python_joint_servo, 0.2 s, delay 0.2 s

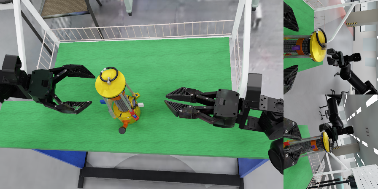R joints -47 -67 90 -90 -79 -28 55, 422 -134 213, 15 99 -4, 97 -15 -20, 14. L joints -23 51 -37 -100 41 8 -57, 441 65 220, 7 -96 -26, -100 -7 0, 74. Camera 160 -200 874, 38 19 -91, 10 -98 -16
right.servo_j([-0.824, -1.166, 1.564, -1.566, -1.371, -0.482, 0.958])
right.gripper.move(0.014)
left.servo_j([-0.404, 0.896, -0.649, -1.748, 0.720, 0.132, -0.998])
left.gripper.move(0.074)

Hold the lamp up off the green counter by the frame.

left.servo_j([-0.420, 0.881, -0.655, -1.740, 0.707, 0.137, -0.997])
left.gripper.move(0.066)
